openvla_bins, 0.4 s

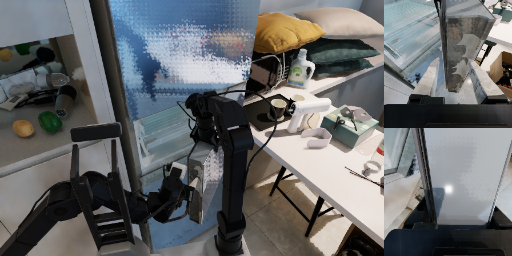R 57 70 1023, 8 59 80, 91 29 -30, 71. L -14 168 916, 38 -36 86, 92 25 -30, 52. Camera 709, 0 -77 -63

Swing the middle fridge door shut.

99 118 141 129 142 141 153 115 114 146 128 133 133 131
